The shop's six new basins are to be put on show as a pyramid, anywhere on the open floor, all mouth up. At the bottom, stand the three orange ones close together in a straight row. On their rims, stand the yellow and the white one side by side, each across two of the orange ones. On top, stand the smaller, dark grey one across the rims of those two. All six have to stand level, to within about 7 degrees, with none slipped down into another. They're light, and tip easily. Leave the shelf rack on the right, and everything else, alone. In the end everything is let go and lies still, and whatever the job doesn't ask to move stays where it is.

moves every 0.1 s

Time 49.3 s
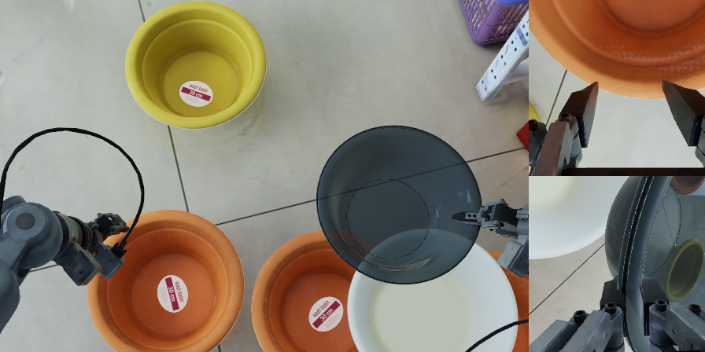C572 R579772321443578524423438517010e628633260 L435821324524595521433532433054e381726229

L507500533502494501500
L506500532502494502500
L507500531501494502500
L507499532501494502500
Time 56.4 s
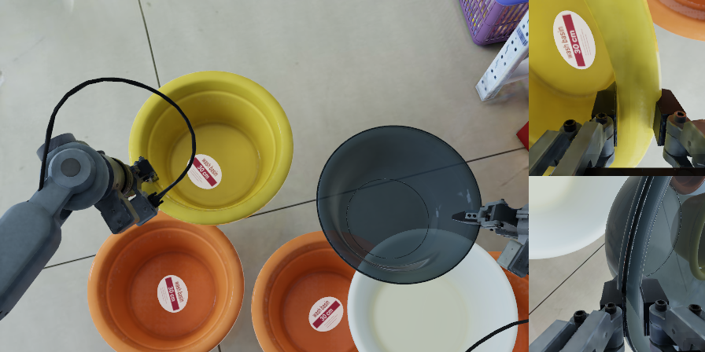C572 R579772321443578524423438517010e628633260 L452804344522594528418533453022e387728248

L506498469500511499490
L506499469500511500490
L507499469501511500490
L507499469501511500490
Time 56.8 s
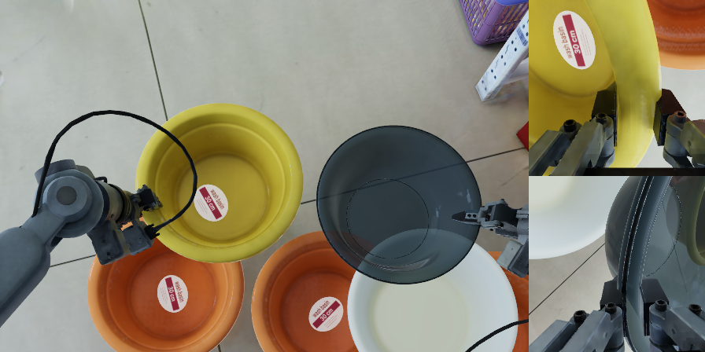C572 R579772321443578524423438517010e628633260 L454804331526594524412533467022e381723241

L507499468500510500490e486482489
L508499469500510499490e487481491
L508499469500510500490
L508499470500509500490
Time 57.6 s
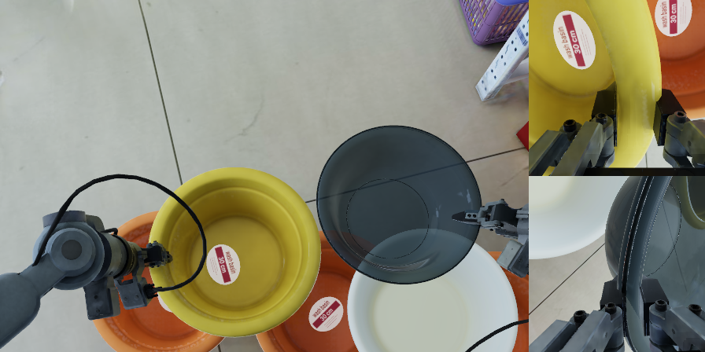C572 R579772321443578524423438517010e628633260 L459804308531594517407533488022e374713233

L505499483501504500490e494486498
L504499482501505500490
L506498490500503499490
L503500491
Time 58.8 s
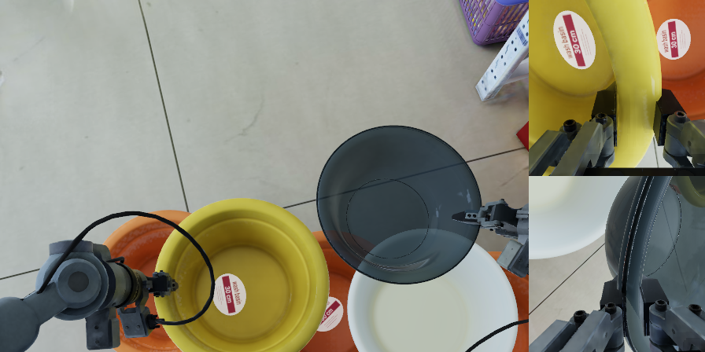C572 R579772321443578524423438517010e628633260 L462804296532594514406533495022e371706231

hold
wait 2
L502502500
L503505499
L503507498
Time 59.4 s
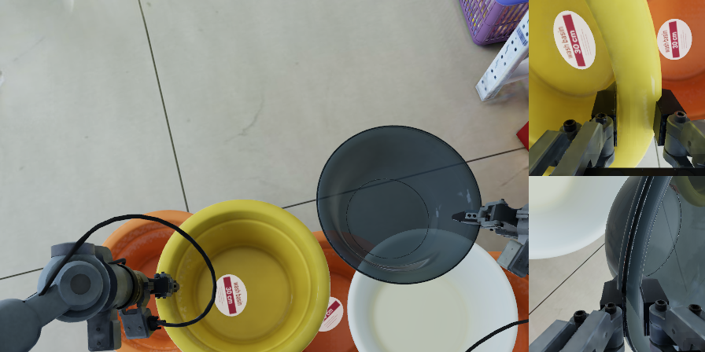C572 R579772321443578524423438517010e628633260 L463805296532594515406533496022e372706231

L503508499
L501507500
L501507500
L500508500
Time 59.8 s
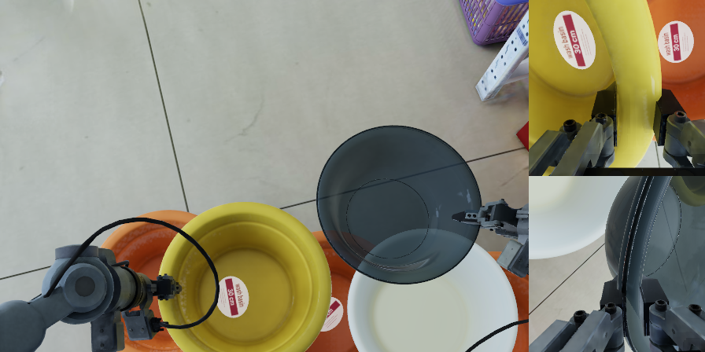C572 R579772321443578524423438517010e628633260 L463807296532594515406533496022e372708232

L500508500
L500505500500500500533e499498504
L500502501500500500533e499496504
L499500501500500500528
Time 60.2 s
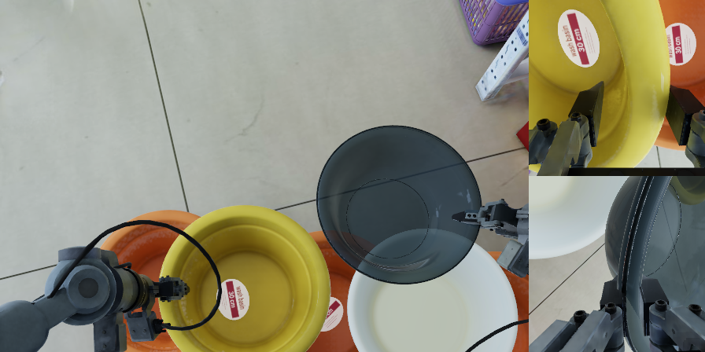C572 R579772321443578524423438517010e628633260 L464809296533593514406534496048e372708233

L498500501500500500510
L498500501
hold
hold
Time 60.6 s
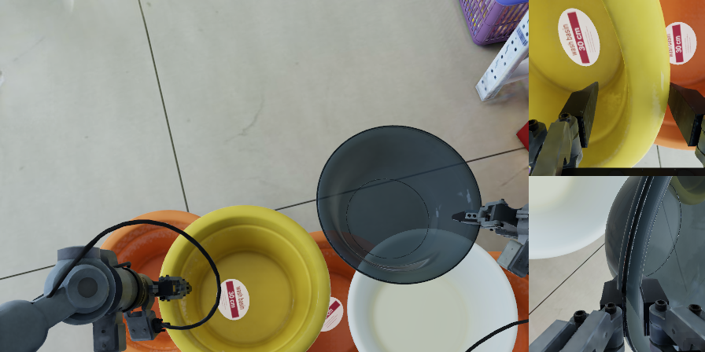C572 R579772321443578524423438517010e628633260 L464809296533593514406534496054e372707233

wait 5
R494502490 L496489498
R489503481500501500491 L492477496
R486504475500502500491 L490467497
R486503477 L491463497
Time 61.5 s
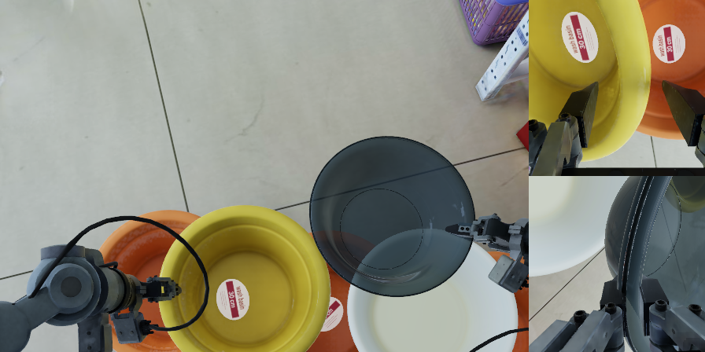C572 R576773315443578526423438517010e628632258 L460800294532594513406533495054e369700230

R488503480 L492466498
R489503481499501500491 L493466498
R489503481 L493464497
R488502481499502501491 L493465498
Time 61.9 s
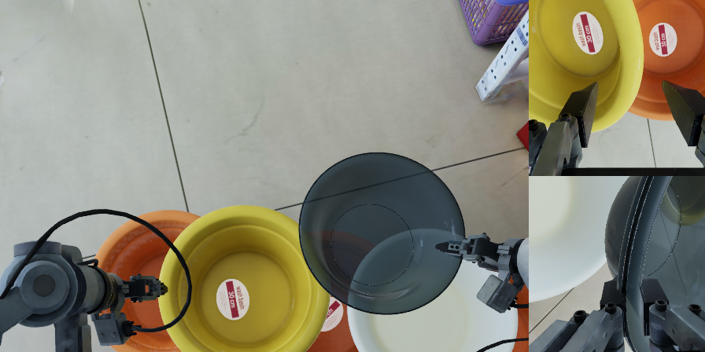C572 R572774308443578527424438519010e628631256 L456787292533594513406533495054e367689226

R487503478 L497479500
R485504474500502500491 L500493501
R482503471500502500491
R481503470499502500491
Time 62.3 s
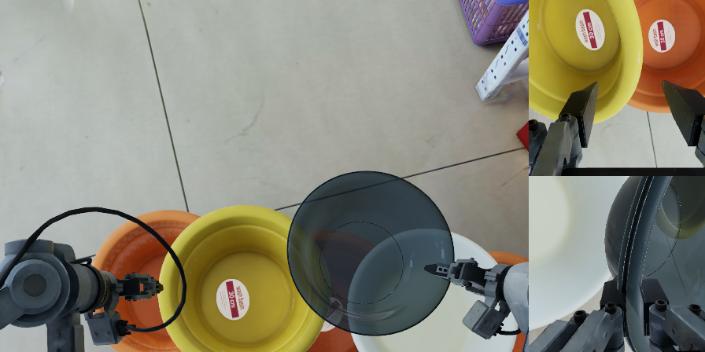C572 R567776299445578529424438521010e628631255 L455783292532594514406533496054e366686224

R483503473
R485502477499501501491
R489501482
R494501488
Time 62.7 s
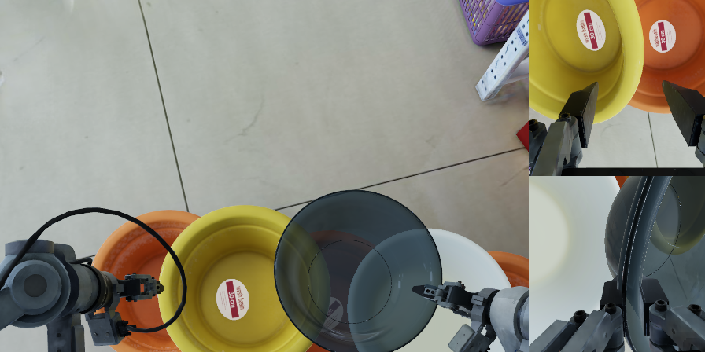C572 R562776292444578529425438522010e628631255 L455783292533593514406533496054e366686224

R494501490499501500491
R494502490
R493501489
R495501490
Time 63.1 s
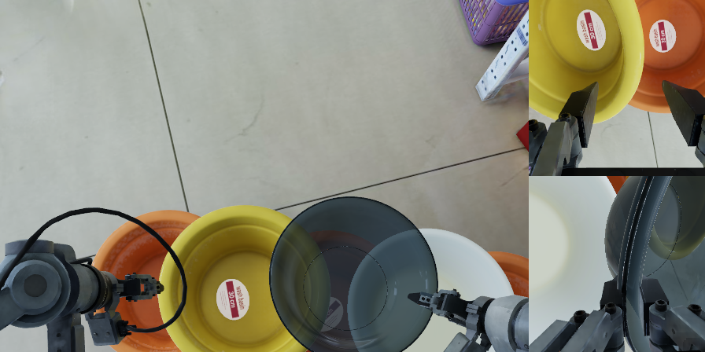C572 R560776289445578529425438523010e629631255 L455783292533593514406533496054e366686224

R495501491
R495501491500501500491
R495501491
R496501492
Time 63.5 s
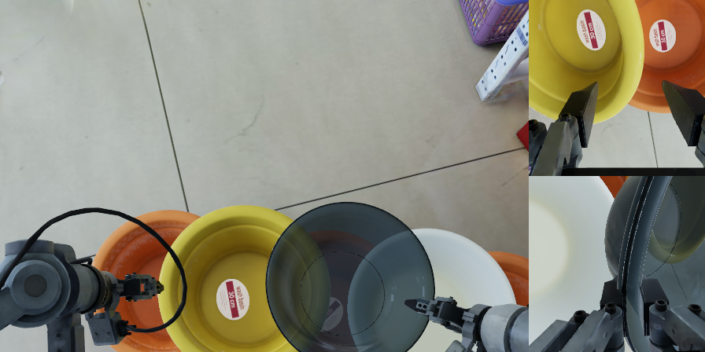C572 R559776286445578530425438523010e629632255 L455783292533593514406533496054e366686224

R498501495
R499501497
R499501498
R500501498
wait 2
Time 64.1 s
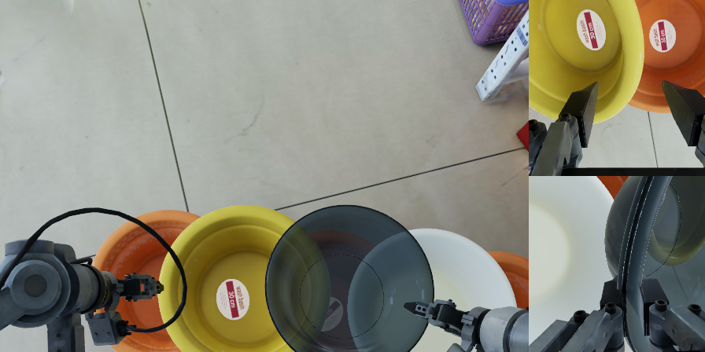C572 R559777286445578530425438523010e629632255 L455783292533593514406533496054e366686224

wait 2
R499503500
R499506500
R499507501
R500507503
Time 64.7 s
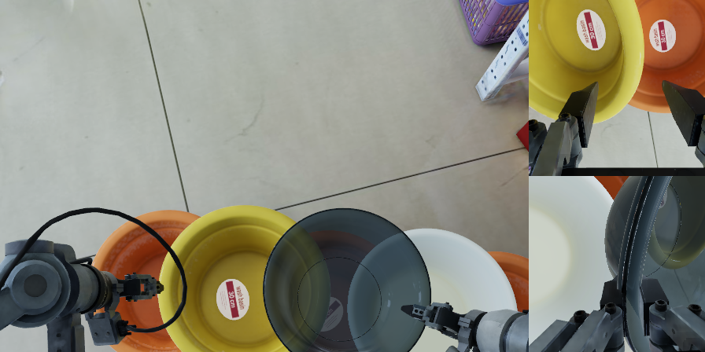C572 R558779285445578530425438524010e631635255 L455783292533593514406533496054e366686224

R500507503
R500507503
R501504503
R501505503
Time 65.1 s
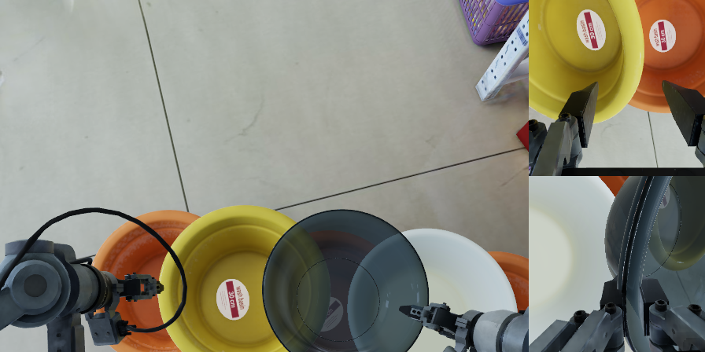C572 R557781285445578530425438524010e633638255 L455783292533593514406533496054e366686224

R501506502
R501508502
R501506503
R502503503500500500540
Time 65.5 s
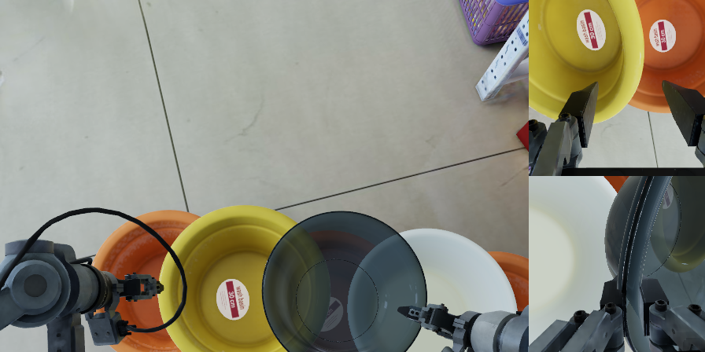C572 R557784285445578530425438524013e634641254 L455783292533593514406533496054e366686224

R502500502500500500540
R501500502500500500538
R501500501500500500518
R501500501500500499507
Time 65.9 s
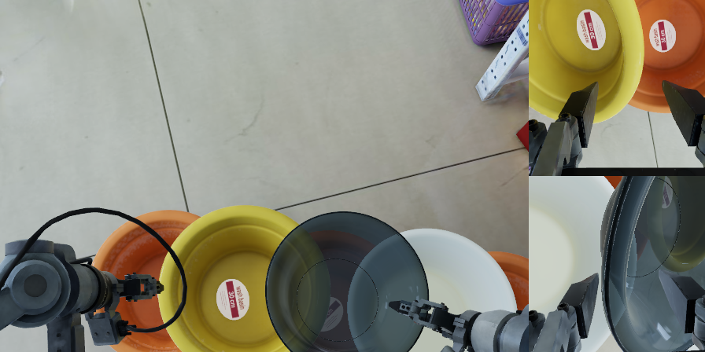C572 R557784285445578530425438524053e634641255 L455783292533593514406533496054e366686224

hold
hold
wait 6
R508490496
R515479492
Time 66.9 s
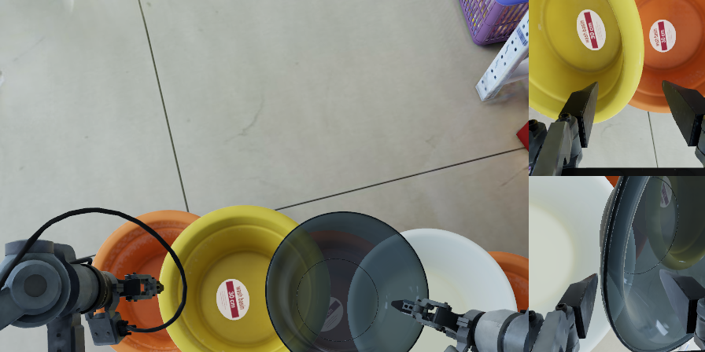C572 R559781285445578530425438523054e631636255 L455783292533593514406533496054e366686224

R523469487
R527464484
R529462482
R529462482
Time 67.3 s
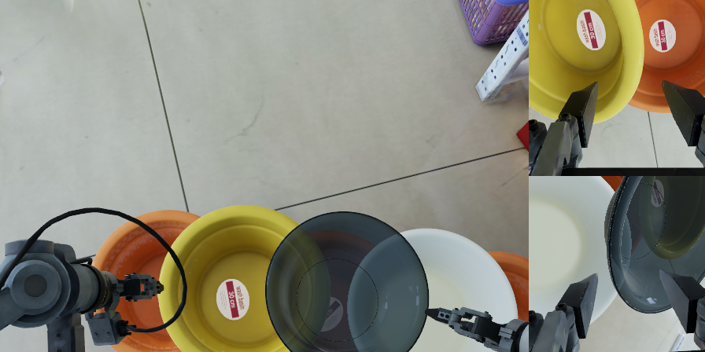C572 R568768280445578530425438523054e618618255 L455783292533593514406533496054e366686224

R526459484
R524456486
R514474492
R506494497
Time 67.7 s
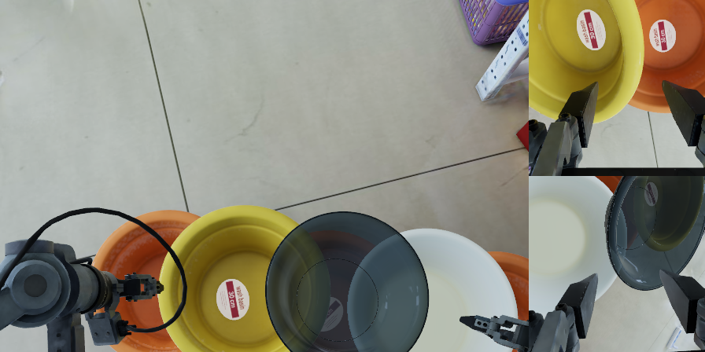C572 R577752276446578530424439523054e602604251 L455783292533593514406533496054e366686224

R499500498
R499500498
hold
hold
